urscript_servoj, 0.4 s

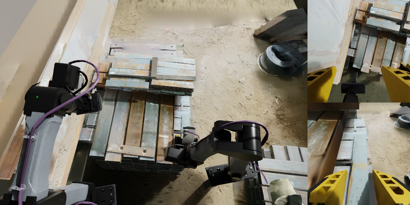R joints 69 103 26 -5 54 80, 203 -156 -24, 78 -22 -59, -26 -96 1, 52. L joints -16 79 97 -83 -8 -15, 278 254 294, 45 2 -89, 1 -100 -1, 92. Camera -96 56 889, 50 -8 -86, -17 -99 0
servoj([1.1981, 1.7963, 0.4567, -0.0887, 0.9384, 1.3900]) # right
rq_move(112) # right
servoj([-0.2823, 1.3751, 1.7009, -1.4518, -0.1425, -0.2564]) # left
rq_move(2) # left

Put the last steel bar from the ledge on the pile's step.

servoj([1.1981, 1.7963, 0.4546, -0.0771, 0.9384, 1.3900]) # right
rq_move(122) # right
rq_move(1) # left
